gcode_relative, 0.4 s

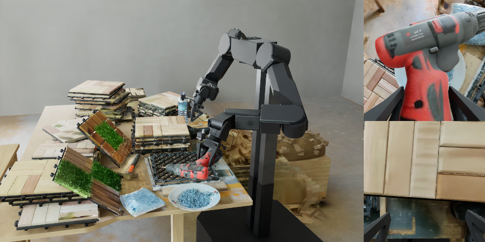R 255 -189 168, 44 -3 -90, -15 -99 -4, 100. L 417 396 187, 50 23 -83, 42 -91 1, 57. Camera 984 1687 878, -32 -88 -34, -94 34 0

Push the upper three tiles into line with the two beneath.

T1 G91 G1 X-5.7 Y8.5 Z-2.3 A0.2 B0.0 C-3.3 S100.0
T2 G91 G1 X0.0 Y0.0 Z0.0 A0.0 B0.0 C0.0 S16.3
